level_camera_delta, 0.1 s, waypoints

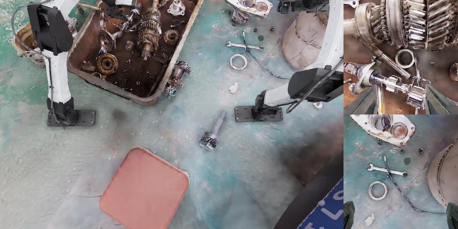R 402 586 529, -2 89 46, 100 1 3, 98. L -202 777 676, 45 89 8, -12 15 -98, 53. Camera 894, -1 96 27, 100 1 0

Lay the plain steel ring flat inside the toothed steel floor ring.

R500500500 L511518504497503499501
